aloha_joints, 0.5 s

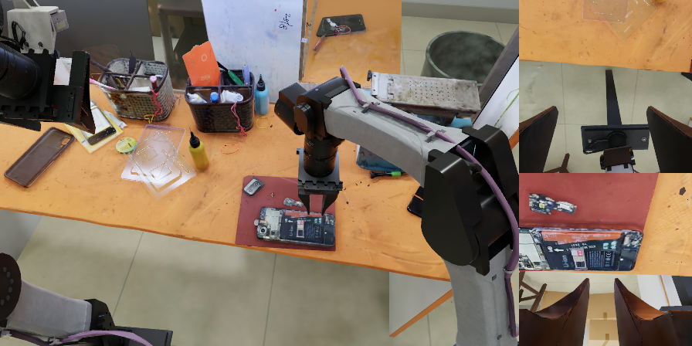R joints 39 123 104 -73 0 40, 280 -56 68, -3 -3 -100, -2 -100 3, 24. L joints 10 85 111 -88 6 10, 271 348 306, 47 -2 -88, -3 -100 1, 87. Camera -76 -2 712, 55 8 -83, 8 -100 -4
[0.180, 1.487, 1.934, -1.538, 0.111, 0.177, 1.00, 0.679, 2.152, 1.817, -1.279, 0.003, 0.697, 0.27]

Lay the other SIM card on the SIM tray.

[0.180, 1.487, 1.934, -1.538, 0.111, 0.177, 1.00, 0.500, 1.898, 1.576, -1.276, 0.009, 0.509, 0.27]
